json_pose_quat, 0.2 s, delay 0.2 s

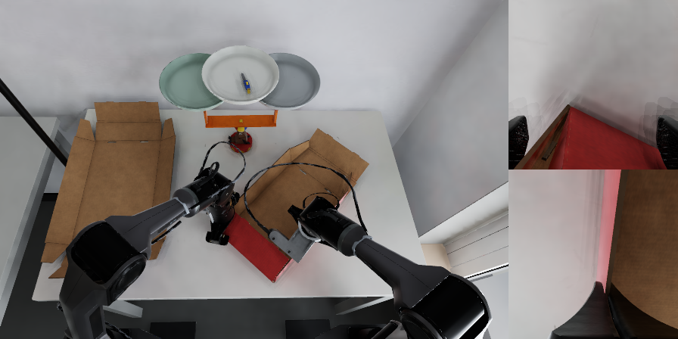R 260 -179 60, 19 -21 -96, 66 75 -3, 3. L 284 49 26, -5 -7 -100, 98 -20 -4, 94. Camera -3 1 850, 48 -3 -87, 1 -100 3
{"right": {"position": [0.260, -0.179, 0.060], "rotation": [0.130, 0.348, 0.926, -0.067], "gripper": 0.003}, "left": {"position": [0.284, 0.049, 0.026], "rotation": [0.012, 0.772, 0.634, -0.042], "gripper": 0.094}}

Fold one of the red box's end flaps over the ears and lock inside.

{"right": {"position": [0.258, -0.168, 0.059], "rotation": [0.123, 0.355, 0.926, -0.048], "gripper": 0.030}, "left": {"position": [0.289, 0.034, 0.029], "rotation": [0.030, 0.774, 0.632, -0.031]}}
